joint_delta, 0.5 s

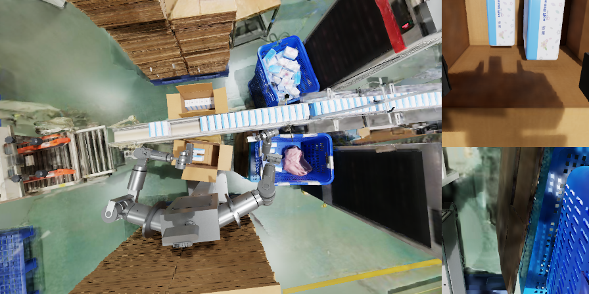R joints 132 -47 -85 -100 37 144 14, 425 -529 372, 2 2 -100, 0 -100 -2, 77. L joints 5 91 4 -86 -88 93 -3, 356 49 400, 0 1 -100, -98 20 1, 66. Camera 336 -214 1592, 4 -1 -100, -10 -99 0

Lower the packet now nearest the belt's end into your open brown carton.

R500500500500500500500501 L488500474502494519501498
